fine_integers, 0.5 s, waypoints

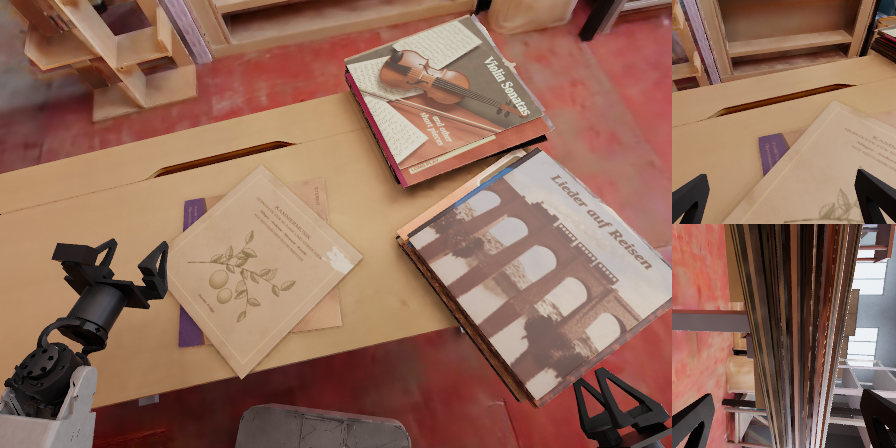R 323 -480 35, 87 47 -14, 13 5 99, 90. L 443 250 173, 93 0 -36, 0 -100 -1, 89. Camera 280 -152 725, 37 14 -92, 11 -99 -10
32292,-47981,3469,10294,16851,14730,8956,44273,24988,17331,-25798,103,-17770,8930

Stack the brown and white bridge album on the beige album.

36823,-48098,3585,10283,16944,14566,9000,44273,24988,17331,-25798,103,-17770,8920
